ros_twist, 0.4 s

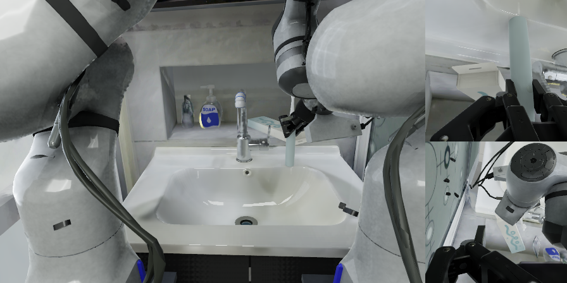R 341 -251 453, 24 6 -97, -20 98 1, 89. L 519 -150 102, 68 24 -70, -33 94 0, 24. Camera -305 -6 375, 94 9 -34, 8 -100 -5

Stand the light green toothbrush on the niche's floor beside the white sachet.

right_twist: {linear: {x: 0.000, y: 0.000, z: 0.000}, angular: {x: 0.00, y: 0.00, z: 0.00}}
right_gripper: {position: 0.089}
left_twist: {linear: {x: -0.093, y: 0.070, z: 0.041}, angular: {x: 0.08, y: 0.15, z: -0.07}}
left_gripper: {position: 0.000}
